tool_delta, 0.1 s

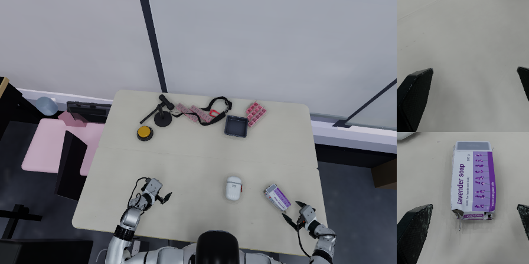R 408 1053 116, -50 57 65, 80 2 60, 81. L -150 1026 202, 51 66 56, 76 -5 -65, 80. Camera 1116, 0 91 42, 100 0 0

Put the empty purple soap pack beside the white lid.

R492500512499498502501 L492473481504501502501
